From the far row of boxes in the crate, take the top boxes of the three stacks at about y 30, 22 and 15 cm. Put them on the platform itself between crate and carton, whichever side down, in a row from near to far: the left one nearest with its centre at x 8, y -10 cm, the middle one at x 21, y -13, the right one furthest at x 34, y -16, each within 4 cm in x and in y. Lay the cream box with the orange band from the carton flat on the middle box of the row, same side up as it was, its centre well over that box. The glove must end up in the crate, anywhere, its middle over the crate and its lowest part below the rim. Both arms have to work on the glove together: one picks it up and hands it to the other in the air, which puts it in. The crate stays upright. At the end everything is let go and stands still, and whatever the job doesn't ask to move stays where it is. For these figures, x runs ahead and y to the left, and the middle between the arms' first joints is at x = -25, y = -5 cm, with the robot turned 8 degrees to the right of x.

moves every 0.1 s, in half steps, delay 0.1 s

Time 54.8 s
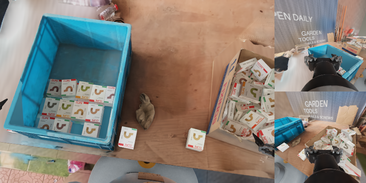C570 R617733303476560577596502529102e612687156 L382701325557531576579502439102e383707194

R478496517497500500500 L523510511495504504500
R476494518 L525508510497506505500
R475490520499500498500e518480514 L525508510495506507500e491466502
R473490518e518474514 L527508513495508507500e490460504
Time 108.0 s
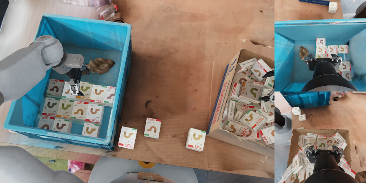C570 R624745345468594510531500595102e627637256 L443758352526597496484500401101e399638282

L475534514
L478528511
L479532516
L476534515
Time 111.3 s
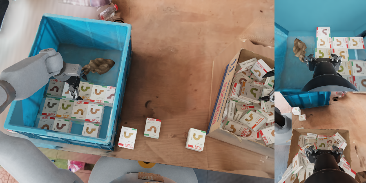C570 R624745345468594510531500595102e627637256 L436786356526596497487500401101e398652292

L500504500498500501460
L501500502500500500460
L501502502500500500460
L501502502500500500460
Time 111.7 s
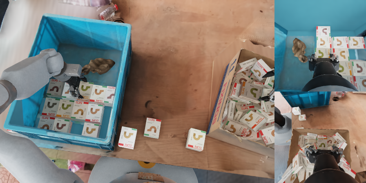C570 R624745345468594510531500595102e627637256 L436786356526597496487499401080e399653293

L500502500500500500460
L500488503
L498476504
L500446506
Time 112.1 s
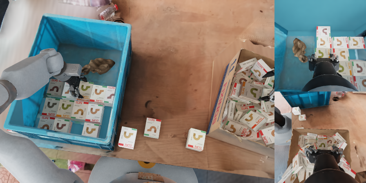C570 R624745345468594510531500595102e627637256 L436785356526596496487500401080e398652293

L501426504
L501450504e487486476
L498484501e489500488
L500500494
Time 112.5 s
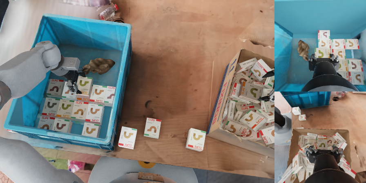C570 R624745345468594510531500595102e627637256 L436775358526597497487500401080e397649289

hold
hold
hold
hold
hold
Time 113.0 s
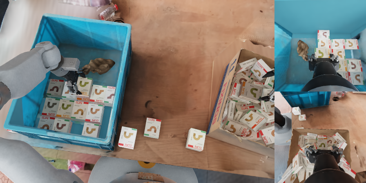C570 R624745345468594510531500595102e627637256 L436775357526597496487500401080e397648289

hold
L517466498
L531434496
L550408499
L555400497
L560398495
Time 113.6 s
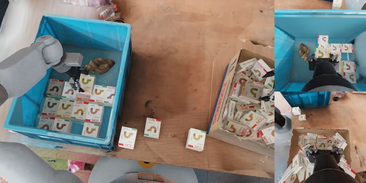C570 R624745345468594510531500595102e627637256 L443762356526596496488499401080e398643285

L558398497e506468476
L560400495e506472479
L563398496
L568410493503504500490
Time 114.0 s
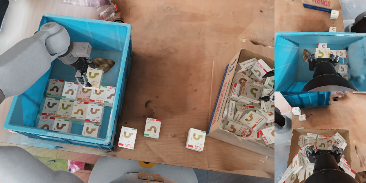C570 R624745345468594510531500595102e627637256 L454741354526596495488499401080e400636281

L573420495
L570444492
L564460494
L564476491
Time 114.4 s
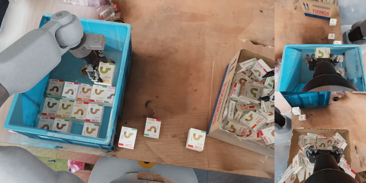C570 R624745345468594510531500595102e627637256 L468727353526596496487500401080e406629280

L568480493
L570490492500504500490
L570498492
L569508490
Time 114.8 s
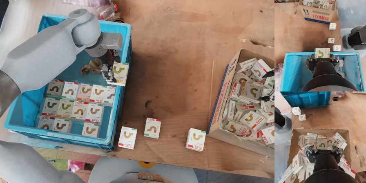C570 R624745345468594510531500595102e627637256 L482723351526596496486500401080e412626283

L569512490
L566522490
L564528491
L557540490
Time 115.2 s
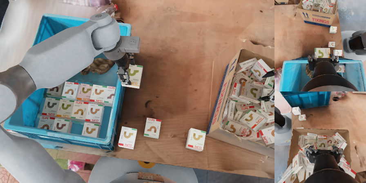C570 R624745345468594510531500595102e627637256 L496726350526596496486500401080e420625288

L553548491e548500527
L545558490e548502527
L532564494500504503490
L523570493
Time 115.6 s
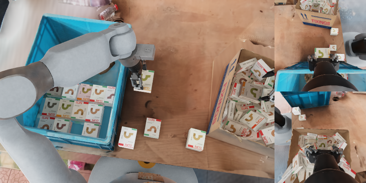C570 R624745345468594510531500595102e627637256 L507735348526596497485501401080e428626294

L523570493
L525570492
L526570493e533522532
L525570492e535524531
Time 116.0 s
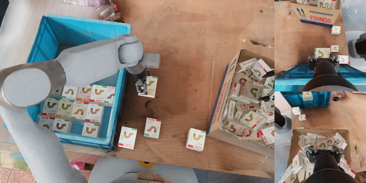C570 R624745345468594510531500595102e627637256 L512749348526596496484500401080e432631300

L519572494
L520572496
L522572494
L523570496
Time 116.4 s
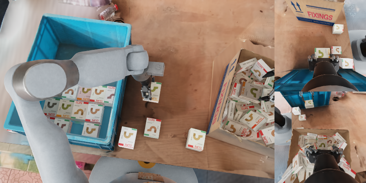C570 R624745345468594510531500595102e627637256 L517762347526597496484500401080e438637307

L523568496
L523568496
L521570497e512558532
L513544497e500544521
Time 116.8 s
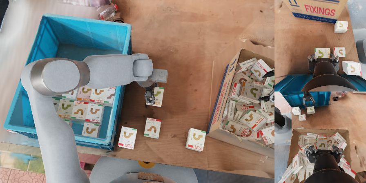C570 R624745345468594510531500595102e627637256 L521776346525597496484500401080e443645312

L510538496
L508538503
L506544498
L503530500
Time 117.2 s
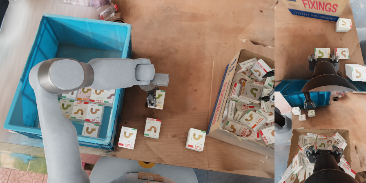C570 R624745345468594510531500595102e627637256 L523784346526596496484500401080e444652316

L500526500
L500524503e494526508
L497524500e492528509
L503518500
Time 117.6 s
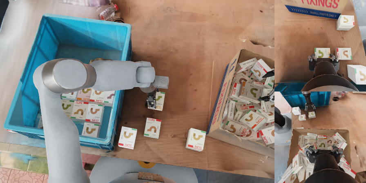C570 R624745345468594510531500595102e627637256 L523789346525597496483500401080e445656318

L503516503
L501516502
L503514500
L500516500
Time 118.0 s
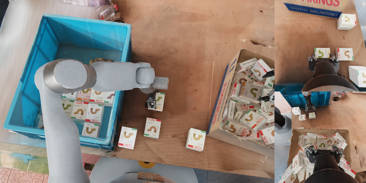C570 R624745345468594510531500595102e627637256 L523792346526597496484500401080e444659318

L500512500
L498508501500500500522
L498504501500500500522e494510502
L498504501500500500519
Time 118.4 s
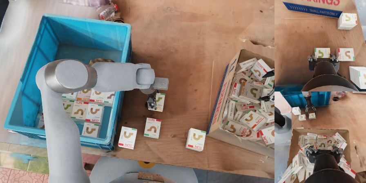C570 R624745345468594510531500595102e627637256 L524793346526596496484500401088e445660319

L502502499500500500506
hold
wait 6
L497464500
L496430501
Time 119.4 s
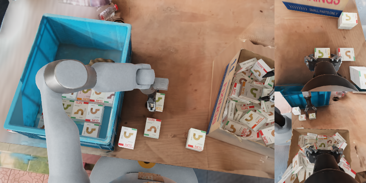C570 R624745345468594510531500595102e627637256 L523793345525597495484500401101e443660318

L485398508
L473390505
L463386506
L463388503
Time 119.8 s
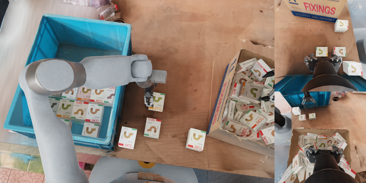C570 R624745345468594510531500595102e627637256 L519774346525597495484499401101e437648313

L463390506
L460390506
L456392507e476430439
L451394508e480432438
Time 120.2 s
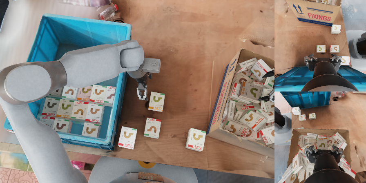C570 R624745345468594510531500595102e627637256 L511752346526596495483499401101e429635302

L438408512
L428422512
L430446511
L434462510
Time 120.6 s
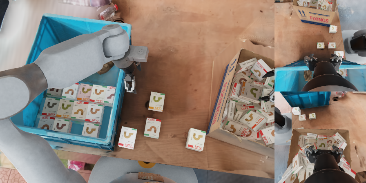C570 R624745345468594510531500595102e627637256 L499734348526597495483500401101e422626291

L433478508
L430486508500496500500
L430494508
L429500507
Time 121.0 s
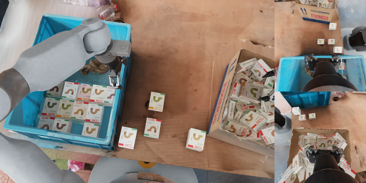C570 R624745345468594510531500595102e627637256 L485730349525597496484500401101e414626285

L429510507
L432516507
L436528506
L439536506
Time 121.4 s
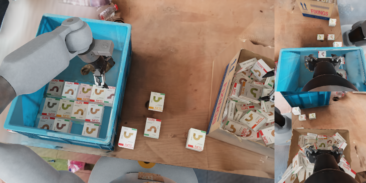C570 R624745345468594510531500595102e627637256 L471733351525597496484500401101e407628282

L447548504
L454554503
L462562499
L467566499
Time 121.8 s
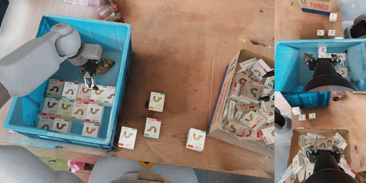C570 R624745345468594510531500595102e627637256 L461742352526597497484501401101e403633282

L473568497e479538516
L476570497e480540517
L482568497
L482566500
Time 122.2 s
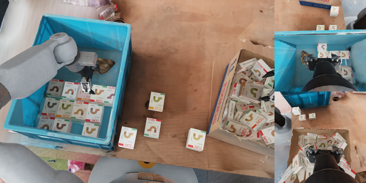C570 R624745345468594510531500595102e627637256 L456756353525597496485500401101e399640285

L486540499
L486536496
L487538501
L485544498
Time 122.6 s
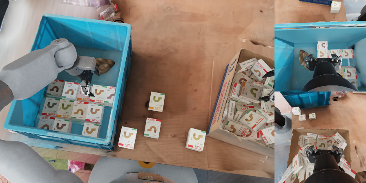C570 R624745345468594510531500595102e627637256 L453765353526597496485500401101e399643287

L489528499
L493522498
L494520500
L496522498
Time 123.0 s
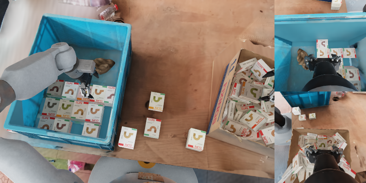C570 R624745345468594510531500595102e627637256 L452770353526597496485500401101e399646289

L494518500
L496516498e494514502
L496514498e493514501
L500512500
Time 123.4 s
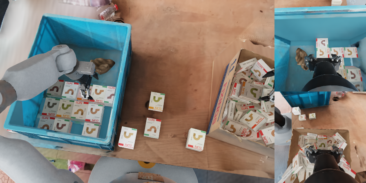C570 R624745345468594510531500595102e627637256 L451774353525597496485500401101e398648290

L500512503
L498508501
hold
hold
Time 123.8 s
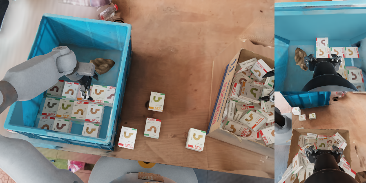C570 R624745345468594510531500595102e627637256 L450776353525597496485500401101e398650291

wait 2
L510518499500498500500
L520536496
L516534491
L508524493
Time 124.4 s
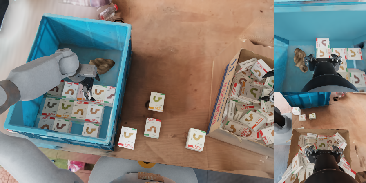C570 R624745345468594510531500595102e627637256 L453781352526597496486500401101e399651293

L502518499
L501518502
L501518504
L500520506
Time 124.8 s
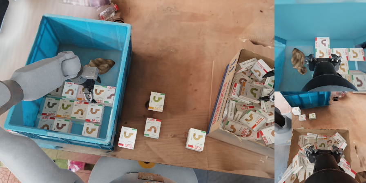C570 R624745345468594510531500595102e627637256 L453784352526597496486500401101e400653294

L500512503500498500460
L500504500500498500460
L501500502500500500460
L503500500499500498460
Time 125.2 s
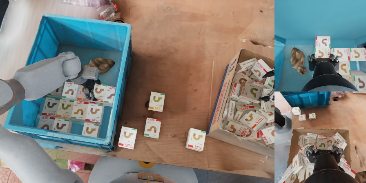C570 R624745345468594510531500595102e627637256 L453786353525597496486500401080e400654296

L503500500499500498460
L503500500500500500460
L501488502
L500476503
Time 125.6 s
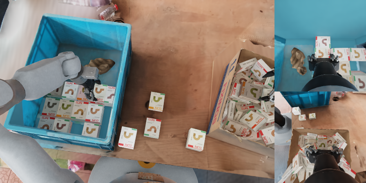C570 R624745345468594510531500595102e627637256 L453786353526597496487499401080e400654295

L501446504
L501426507
L501448507e486486478
L500482503e488502489
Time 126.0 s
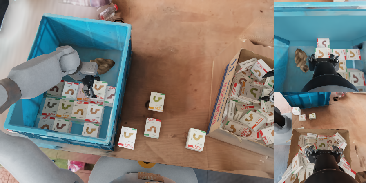C570 R624745345468594510531500595102e627637256 L453776354525597496486500401080e400650293

L499498496
hold
hold
hold
hold
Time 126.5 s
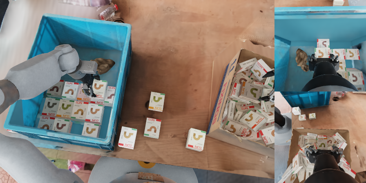C570 R624745345468594510531500595102e627637256 L453775354526597496486499401080e398650291

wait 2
L507464502
L514430504
L525402513
L527392513
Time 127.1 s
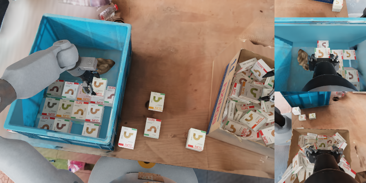C570 R624745345468594510531500595102e627637256 L454766354526597495487499401080e398647289

L530386513
L529386515e504470480
L534390518e511474488
L544394523
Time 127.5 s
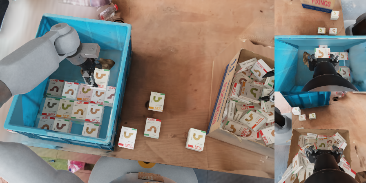C570 R624745345468594510531500595102e627637256 L461741356526597495487498401080e401638285

L556410525
L566426527
L568450526502502499490
L565468526
